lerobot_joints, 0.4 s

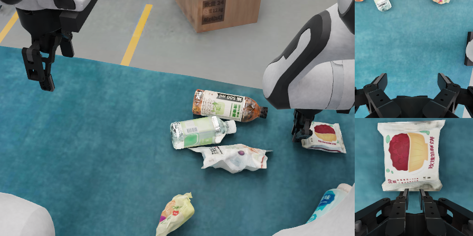R joints -9 24 8 -134 -9 158 48, 508 -250 27, 0 -1 -100, -100 -6 0, 18. L joints -1 -40 -1 -153 0 113 46, 334 242 320, 0 2 -100, -100 4 0, 85. Camera -179 -65 829, 65 11 -76, 17 -99 0
{"right_j1.pos": -8.7, "right_j2.pos": 24.5, "right_j3.pos": 7.8, "right_j4.pos": -134.5, "right_j5.pos": -9.3, "right_j6.pos": 158.4, "right_j7.pos": 48.4, "right_grip.pos": 21, "left_j1.pos": -1.0, "left_j2.pos": -40.1, "left_j3.pos": -0.9, "left_j4.pos": -153.0, "left_j5.pos": 0.4, "left_j6.pos": 113.0, "left_j7.pos": 45.5, "left_grip.pos": 100}

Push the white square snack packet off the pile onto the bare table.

{"right_j1.pos": -9.6, "right_j2.pos": 24.8, "right_j3.pos": 8.0, "right_j4.pos": -133.9, "right_j5.pos": -9.5, "right_j6.pos": 158.1, "right_j7.pos": 46.5, "right_grip.pos": 21, "left_j1.pos": -1.0, "left_j2.pos": -40.1, "left_j3.pos": -0.9, "left_j4.pos": -153.0, "left_j5.pos": 0.4, "left_j6.pos": 113.0, "left_j7.pos": 45.5, "left_grip.pos": 100}
